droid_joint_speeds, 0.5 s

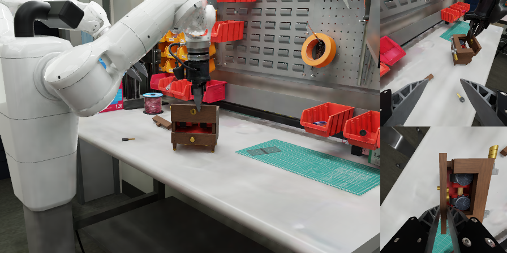R joints 38 -82 -42 -63 47 0 81, 502 -64 158, 1 -1 -100, 81 59 0, 12. L joints 109 37 -103 -89 -87 19 -55, 493 238 222, 35 -57 -74, -86 -52 0, 68. Camera -434 -978 471, 67 69 -28, 72 -70 0

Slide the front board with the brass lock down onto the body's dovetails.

[0.04, -0.05, -0.16, -0.05, 0.12, -0.04, -0.12, 1.00, 0.00, 0.00, 0.00, 0.00, 0.00, 0.00, 0.00, 0.20]
